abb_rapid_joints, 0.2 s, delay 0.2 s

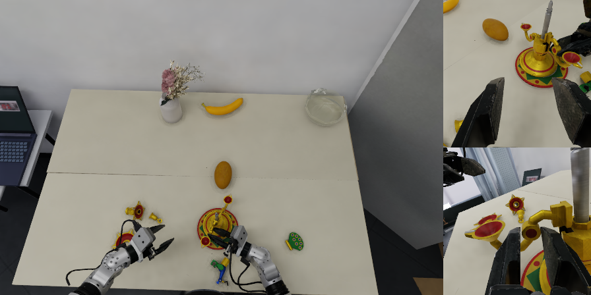R joints -18 -24 22 0 40 10 40, 285 12 88, 42 91 0, 87 -40 -28, 16. L joints -67 110 -90 -28 -79 -14 -24, 263 147 157, 58 -70 -42, -77 -64 0, 44. Camera 72 -42 1107, 46 3 -89, 3 -100 -2
T_ROB_R: MoveAbsJ [-18.5,-23.9,22.5,-0.2,39.8,9.7,40.2], vmax, fine, tool0;
T_ROB_R: g_MoveTo 16.5;
T_ROB_L: MoveAbsJ [-67.3,110.0,-89.6,-27.8,-79.0,-13.5,-23.6], vmax, fine, tool0;
T_ROB_L: g_MoveTo 43.6;

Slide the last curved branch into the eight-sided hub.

T_ROB_R: MoveAbsJ [-17.8,-23.2,23.0,-0.1,38.4,8.7,39.0], vmax, fine, tool0;
T_ROB_R: g_MoveTo 0.0;
T_ROB_L: MoveAbsJ [-67.2,110.1,-89.5,-27.8,-78.8,-13.4,-23.6], vmax, fine, tool0;
T_ROB_L: g_MoveTo 44.3;
